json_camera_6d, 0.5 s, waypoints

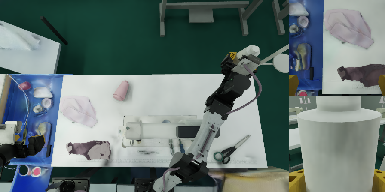R 403 -153 635, 53 -81 24, 85 51 -14, 65. L -462 165 614, 2 -26 97, 100 -1 -3, 94. Camera 928, -3 -22 -98
{"right": {"position": [0.403, -0.153, 0.635], "rotation": [0.009, -0.282, -0.959, 0.848, 0.511, -0.142], "gripper": 0.065}, "left": {"position": [-0.462, 0.165, 0.614], "rotation": [-0.017, -0.966, -0.256, 1.000, -0.011, -0.025], "gripper": 0.094}}

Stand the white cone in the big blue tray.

{"right": {"position": [0.354, -0.135, 0.599], "rotation": [-0.013, -0.303, -0.953, 0.851, 0.497, -0.169], "gripper": 0.024}, "left": {"position": [-0.462, 0.165, 0.614], "rotation": [-0.017, -0.966, -0.257, 1.000, -0.011, -0.025], "gripper": 0.094}}
